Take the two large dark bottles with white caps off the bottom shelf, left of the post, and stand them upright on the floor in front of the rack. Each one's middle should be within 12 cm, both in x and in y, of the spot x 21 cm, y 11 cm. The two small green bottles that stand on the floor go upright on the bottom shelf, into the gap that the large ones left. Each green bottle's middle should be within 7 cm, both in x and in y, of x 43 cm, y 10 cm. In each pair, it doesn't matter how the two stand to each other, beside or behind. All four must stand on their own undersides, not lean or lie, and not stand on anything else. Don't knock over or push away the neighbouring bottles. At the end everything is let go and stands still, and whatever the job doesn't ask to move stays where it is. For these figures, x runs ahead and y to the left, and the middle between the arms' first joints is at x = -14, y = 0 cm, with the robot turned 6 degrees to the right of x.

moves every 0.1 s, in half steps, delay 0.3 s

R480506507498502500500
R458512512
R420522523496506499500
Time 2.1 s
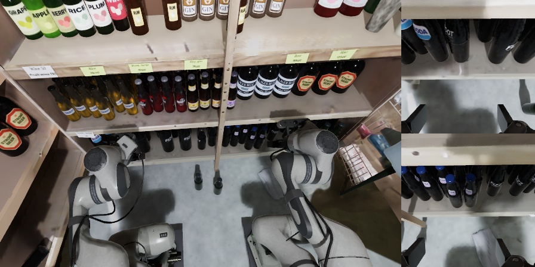C557 R583714371496587549600501505088e577668220 L413716358496589546600500507088e444668211

R402528529496510499500
R383534533496512499500
R379534532498512500500
R375534522500512498500
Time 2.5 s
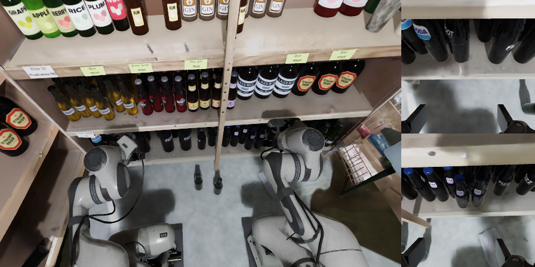C557 R566719375499589546600501500088e576663226 L413716358496589546600500507088e444668211

R374536516504512499500
R373538505511510499500
R375540498517510498500
R376542494523508498500
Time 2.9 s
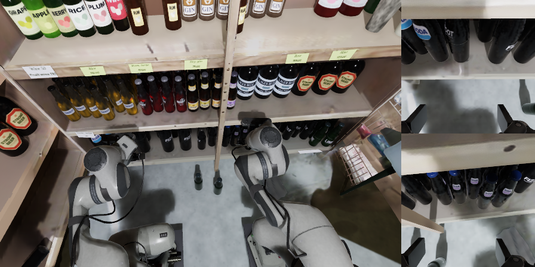C557 R541726379504588548600500492088e571657233 L413716358496589546600500507088e444668211

R379546499528508497500
R388546509530502497500
R391544516532498496500
R397540526532492498500
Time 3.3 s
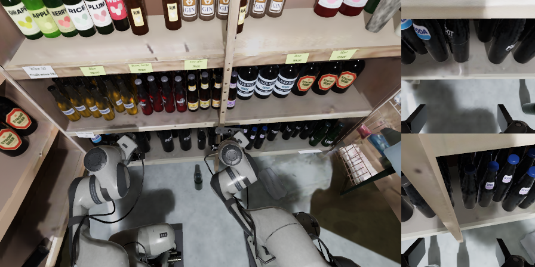C557 R518733378507580559599500487088e562657235 L413716358496589546600500507088e444668211

R397542532532488496500
R395540542532482498500
R392542543533480498500
R399540541531480501500
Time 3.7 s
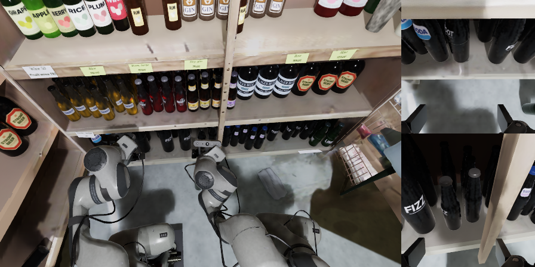C557 R496742382505565576600500494088e543663237 L413716358496589546600500507088e444668211

R410538539528482503500
R433526529518486502500
R456518520512490501500
R480504507506496501500
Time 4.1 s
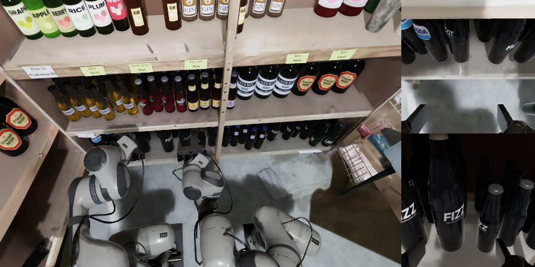C557 R474751390492546588600500509088e521678239 L413716358496589546600500507088e444668211

R494500500
hold
hold
hold
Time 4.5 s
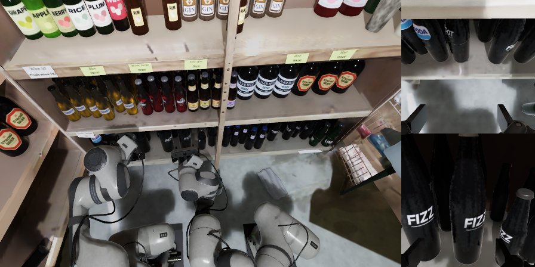C557 R470752392489542590599500513088e514686241 L413716358496589546600500507088e444668211

hold
R501510519
R503522536
R500538568
R495546587
R487538594
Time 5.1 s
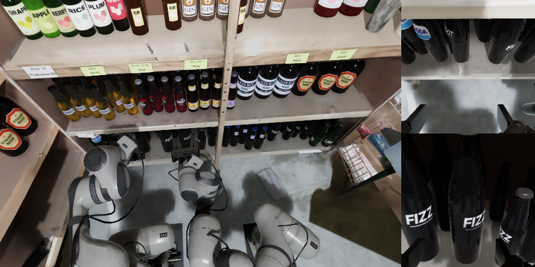C557 R471755396489542590599500512088e510688246 L413716358496589546600500507088e444668211

R484526591
R484512566
R488506549
R493504527
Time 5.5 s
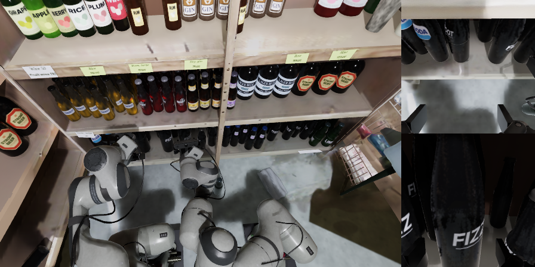C557 R470761412489542590599500512088e502692259 L413716358496589546600500507088e444668211

R495502519
R498502510500498500460
R497500503500498500460
R498500500500498500460
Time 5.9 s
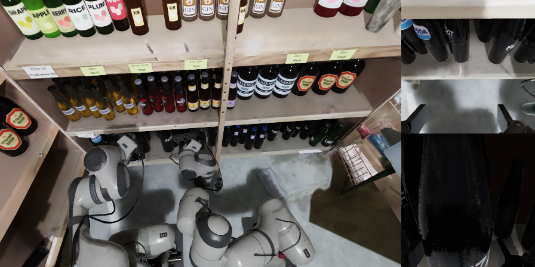C557 R468762420489542590599500512088e499693267 L413716358496589546600500507088e444668211

R502502500498500500460
R502502500498500500460
R502502500498500500460
hold
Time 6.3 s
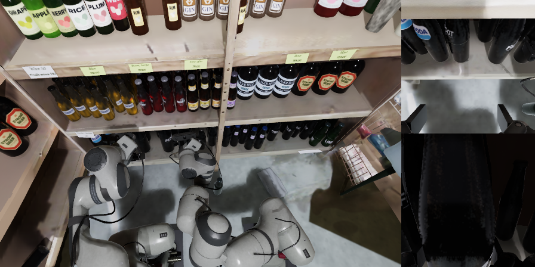C557 R468762420488542590599500513077e499693268 L413716358496589546600500507088e444668211

hold
hold
hold
R500494498
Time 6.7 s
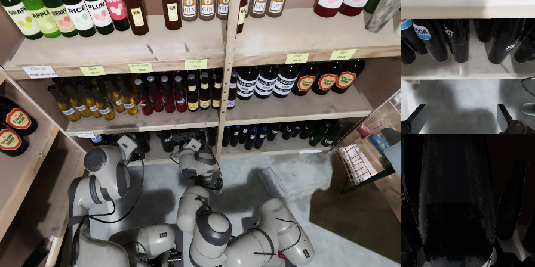C557 R468762420488543590599500513077e500692269 L413716358496589546600500507088e444668211

R501488496
R503478486
R503470478
R498470483
R493470496
R492470508506498501490
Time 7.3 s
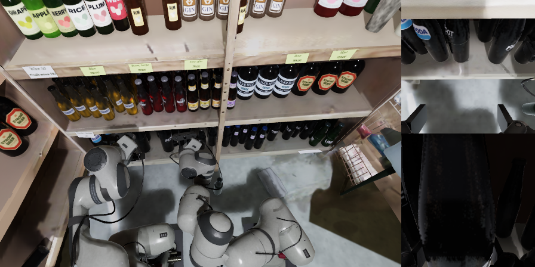C557 R469762418489545589599499512077e500691268 L413716358496589546600500507088e444668211

R493472511506498501490
R490472506505498503490
R493478504
R500490502
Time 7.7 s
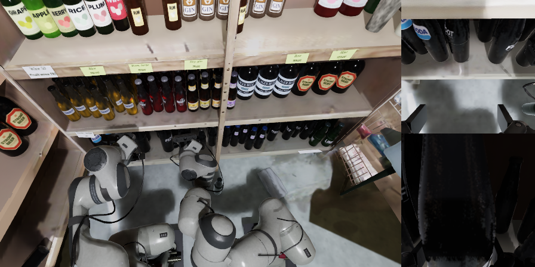C557 R469760417489544589599499513077e501689266 L413716358496589546600500507088e444668211

R502496500
R500496500
R498496500
hold
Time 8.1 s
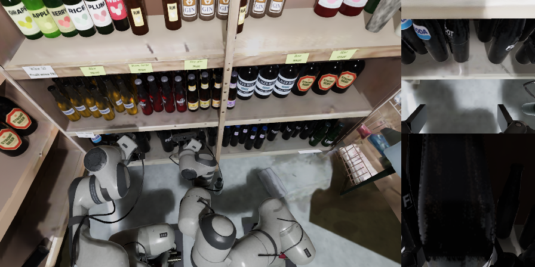C557 R468759417489543590599500513077e501689266 L413716358496589546600500507088e444668211

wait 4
R497498479
R495496455500496500490
R491496419500494500490
R493496403500492500490
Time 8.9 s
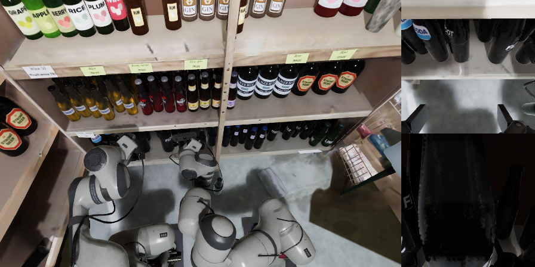C557 R468758416488543590599500513077e502689263 L413716358496589546600500507088e444668211

R493498397500492500490
R492498399500492500490
R486506389500492500490
R481512378500490498490
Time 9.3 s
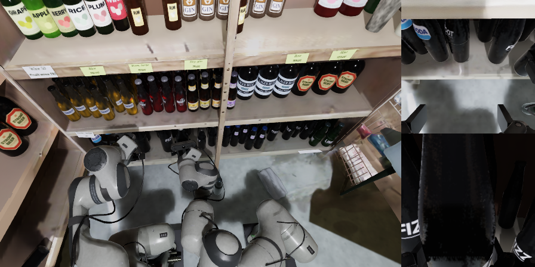C557 R465758398483542589598500519077e508689249 L413716358496589546600500507088e444668211

R474524390500488498490
R474532413500488500490
R471550460500490500490
R464562481502490500490
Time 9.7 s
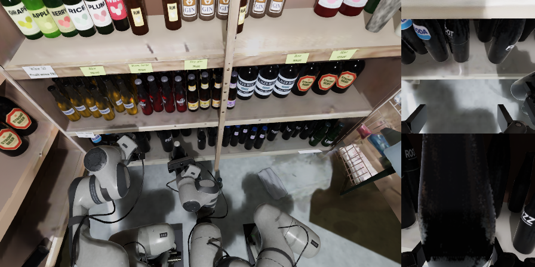C557 R459761372475543587596500528077e517691233 L413716358496589546600500507088e444668211

R446588484502490499490
R435606478500490498490
R440612475500494500490
R454604478
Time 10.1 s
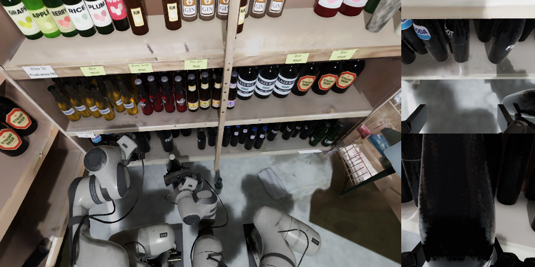C557 R452772366469542585594500535077e517700228 L413716358496589546600500507088e444668211

R476582490
R487568493500500500490
R500542502
R506532508
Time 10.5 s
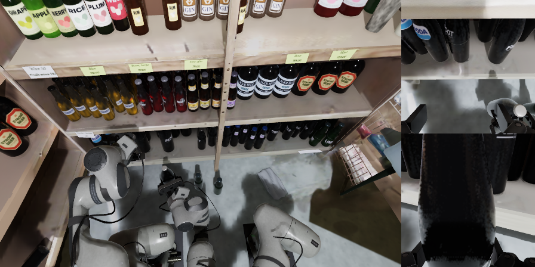C557 R441794361465542584592500538077e513717227 L413716358496589546600500507088e444668211

R509522506
R506518501
R510510502
R511508505
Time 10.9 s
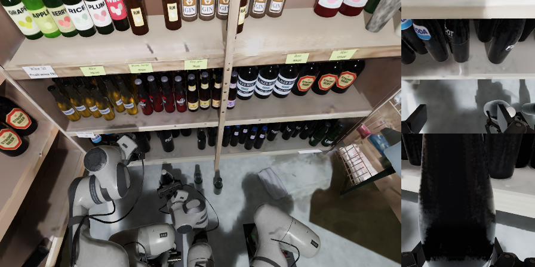C557 R439801361464542583592501539077e512724228 L413716358496589546600500507088e444668211

R512508503
R512508503
R512508503
R512508503
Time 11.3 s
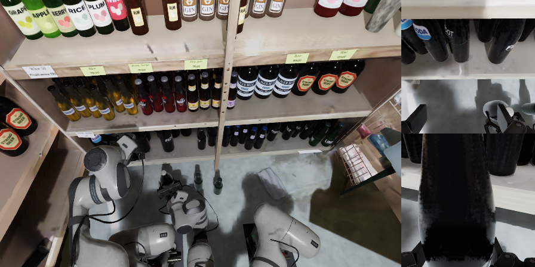C557 R439802361464542583592501539077e512726228 L413716358496589546600500507088e444668211

R512508503
R512508503
R510508500
R506508500
R502508499
R502506499
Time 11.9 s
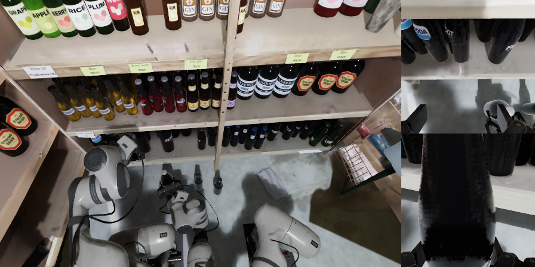C557 R440802361465542584592500538077e512726228 L413716358496589546600500507088e444668211

R502504499499500498514
R500502500499500498512
R500500500499500498512
R498498500498500500505
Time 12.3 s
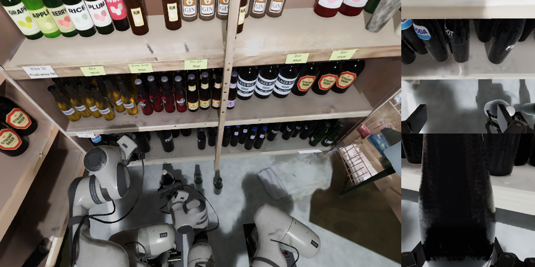C557 R440802361465542584592500538077e512726228 L413716358496589546600500507088e444668211

R505496481
R514494460
R532488430
R546484415498504500500
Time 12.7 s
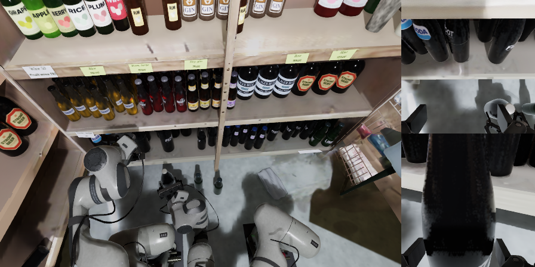C557 R441801361465542584592500538088e515724225 L413716358496589546600500507088e444668211

R558484418494508499500
R562484427492510498500
R564490460488514497500
R563494487488518497500
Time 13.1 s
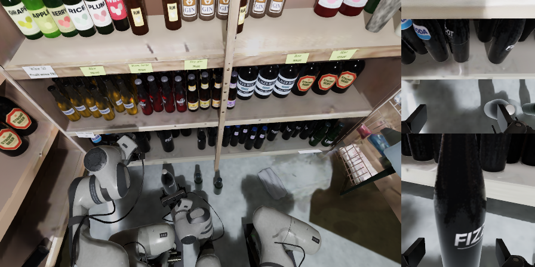C557 R451798344468544584594499535088e526717216 L413716358496589546600500507088e444668211

R581498506484526496500
R598498510483534496500
R606498506484536498500
R593496500488534499500
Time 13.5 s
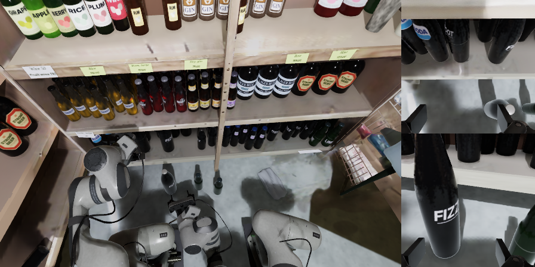C557 R467797342483552584598500519088e535705212 L413716358496589546600500507088e444668211

R565498502492524500500
R543498500494516500500
R515500500496508501500
R502502499
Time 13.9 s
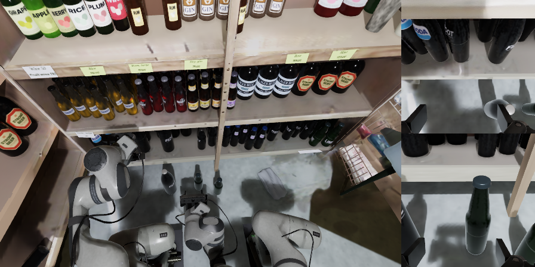C557 R485796343502558582600500498088e537696213 L413716358496589546600500507088e444668211

R493504496
R497502497
hold
hold
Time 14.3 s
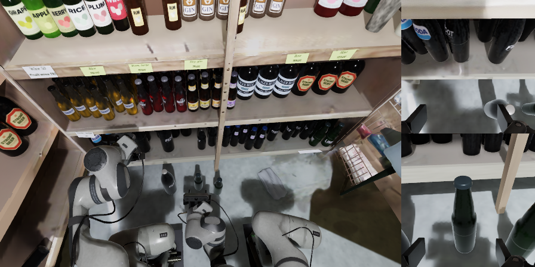C557 R486796343504559581600500496088e538694214 L413716358496589546600500507088e444668211

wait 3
R500516515
R501530529
R501554556
R501566572
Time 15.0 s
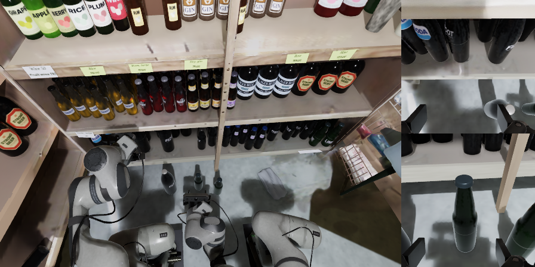C557 R486797343504559581600500495088e535695215 L413716358496589546600500507088e444668211

R500570576
R498562574
R497544553
R499530537
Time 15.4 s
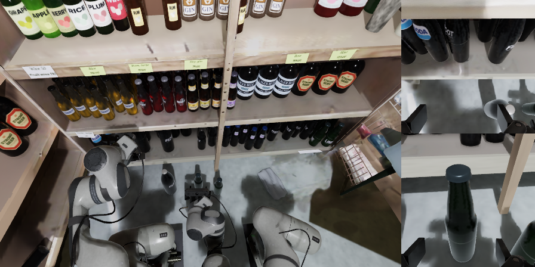C557 R487809356504559580600500495088e521702223 L413716358496589546600500507088e444668211

R500516518
R499510512
R498504508500498500460
R499502506500498500460
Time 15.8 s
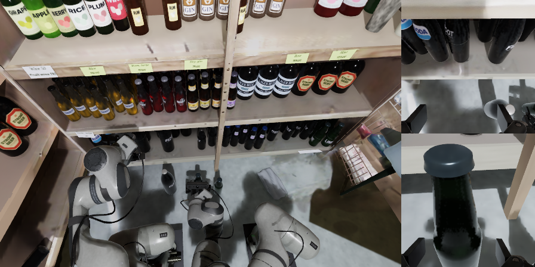C557 R487816364504559580600500495088e510709232 L413716358496589546600500507088e444668211

R500500502500498498460
R500500500500500498460
R500500500502500500460
R502500500502500500460
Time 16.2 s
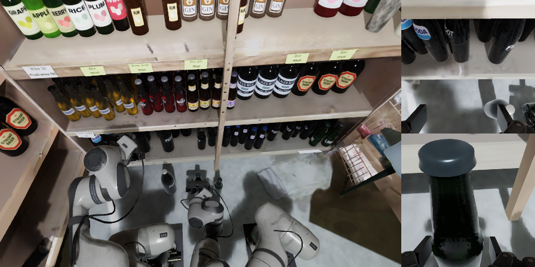C557 R487817365503559580600500496064e509710233 L413716358496589546600500507088e444668211

R500500500502500500460
R500500500500500500460
hold
hold
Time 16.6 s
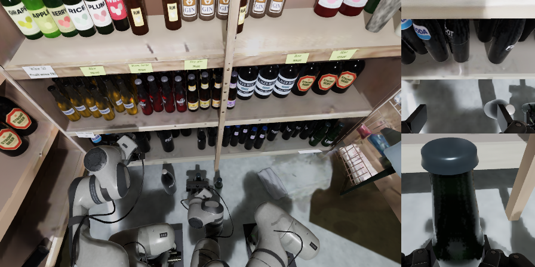C557 R487817365503559581600500496055e509710233 L413716358496589546600500507088e444668211

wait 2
R500486500
R500472498
R500456492
R500450485
R501468488
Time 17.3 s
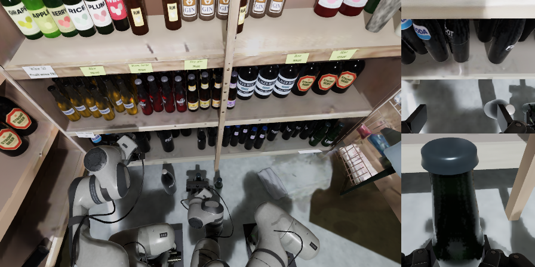C557 R487814365504560580600500496055e511707232 L413716358496589546600500507088e444668211

R501484496
R501496504
R499496506
R498494501
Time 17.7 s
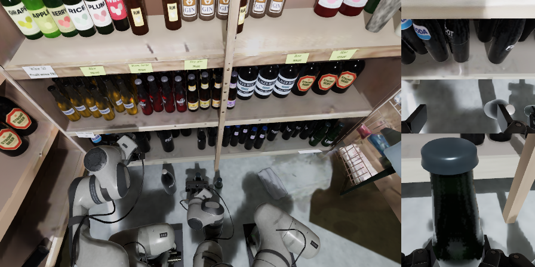C557 R487810363504560580600500495055e513703230 L413716358496589546600500507088e444668211

R498494501
R500494502
R500496500
hold
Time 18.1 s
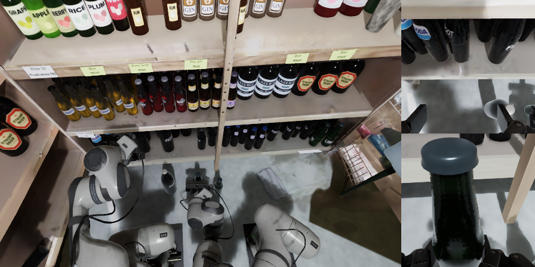C557 R487810363504560580600500496055e513703230 L413716358496589546600500507088e444668211

hold
hold
hold
hold
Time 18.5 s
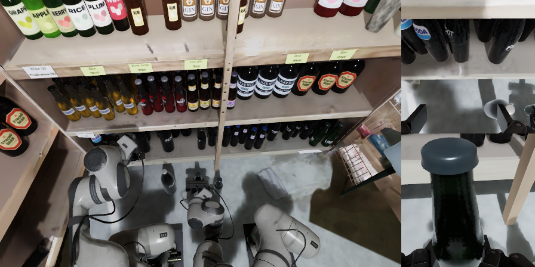C557 R487809363503559581600500496055e513703230 L413716358496589546600500507088e444668211

hold
R496480507500498500490
R494462515500496500490
R489430528500492500490
R485414533498490500490
R478398546498488500490
R475396551498488500490
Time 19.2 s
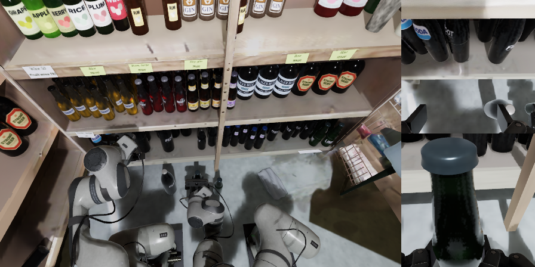C557 R485799367500558581600500500055e514697233 L413716358496589546600500507088e444668211

R468402564498490500490
R463412573498492500490
R458438586498494500490
R459456597498494500490
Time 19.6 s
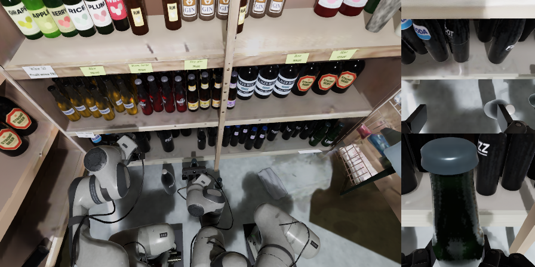C557 R481780377495558581600500506055e515685241 L413716358496589546600500507088e444668211

R462478610
R460486620
R462496610
R466500597
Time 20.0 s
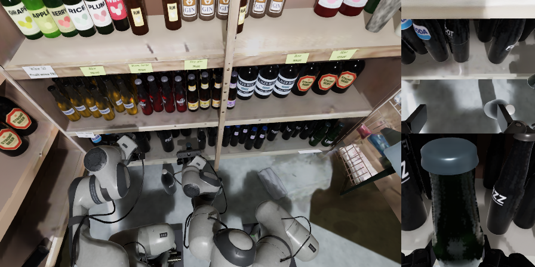C557 R474770396493559581600499509055e512678257 L413716358496589546600500507088e444668211

R474512564
R479520544
R488524524
R488522514
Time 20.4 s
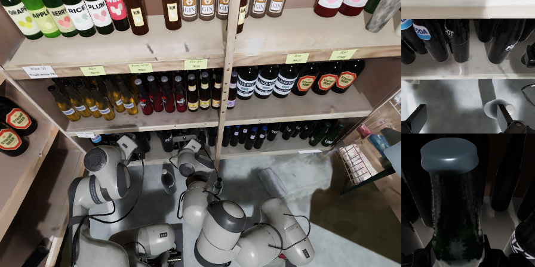C557 R468770415493559580600499510055e506679274 L413716358496589546600500507088e444668211

R494514507
R494510507
R495504505
R495502505
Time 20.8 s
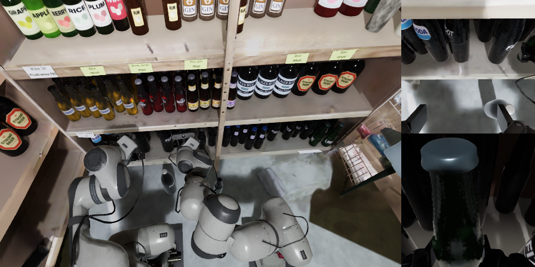C557 R467775418493560580600499510055e504682279 L413716358496589546600500507088e444668211

R495500505
R495498505
R495498503
R495498503
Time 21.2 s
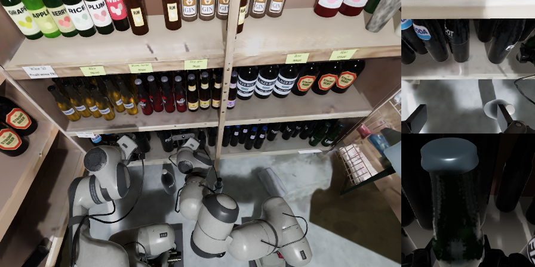C557 R467776418493559580600499510055e503683279 L413716358496589546600500507088e444668211

R495498503
R497498503
hold
hold
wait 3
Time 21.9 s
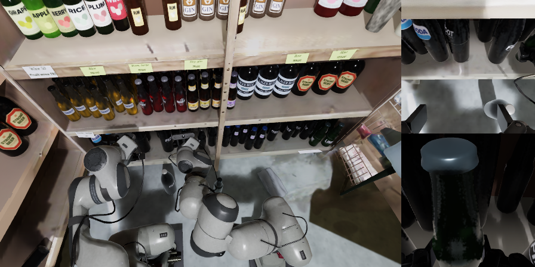C557 R467776419492559580599500510055e503683280 L413716358496589546600500507088e444668211

R500502500
R502506500
R502506500500502500519
R502506500500502500519
R500504500500500500519
R500504498500500500512
R504494476
R507484454
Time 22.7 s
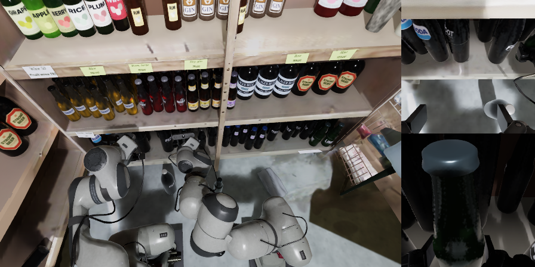C557 R467776419492559580600500510071e503683279 L413716358496589546600500507088e444668211

R507470415500500498500
R506466394
R496462402504496499514
R487464420506494500514
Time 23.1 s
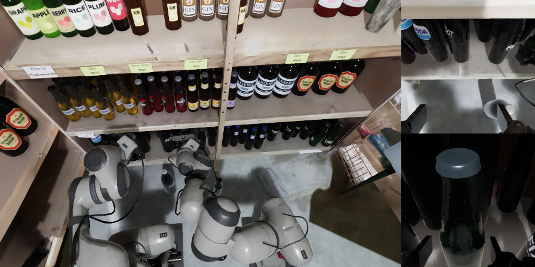C557 R466772412491558581599501511074e505681272 L413716358496589546600500507088e444668211

R470460455510488500511
R453460472514486501500
R435454478516480502500
R431452479518478502500
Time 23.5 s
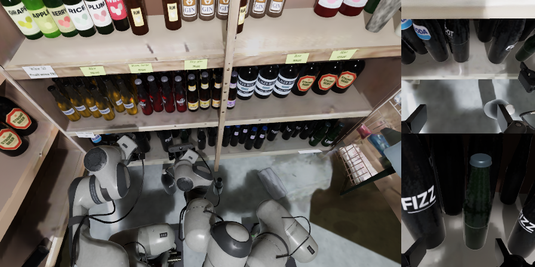C557 R462763395486555583599500517088e511679255 L413716358496589546600500507088e444668211

R447464483514482503500
R467480490510488502500
R486496497504494501500
R496502499
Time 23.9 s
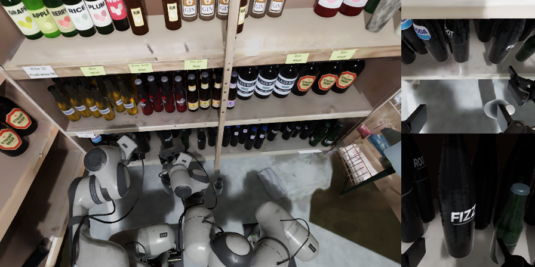C557 R448752391472544585595500531088e511681250 L413716358496589546600500507088e444668211

R504508501
R502508499
R500508498
R500508498
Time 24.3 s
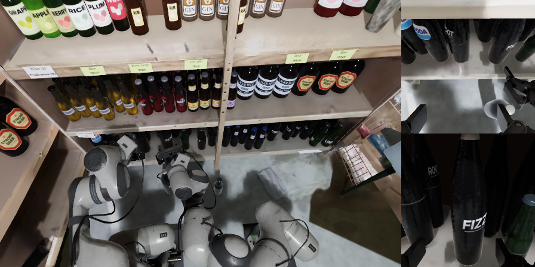C557 R447751390469542585594500534088e511682249 L413716358496589546600500507088e444668211

R502506499
hold
hold
hold
hold
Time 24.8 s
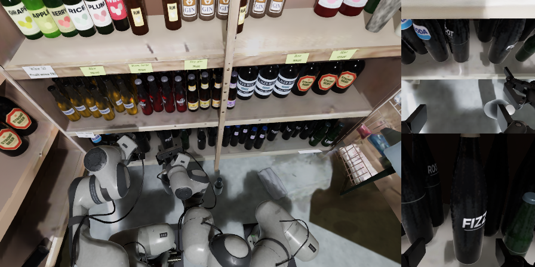C557 R447752390470543585594500534088e510683250 L413716358496589546600500507088e444668211

R498512518
R497522536
R487536569
R481544586
R469540589
R467526584
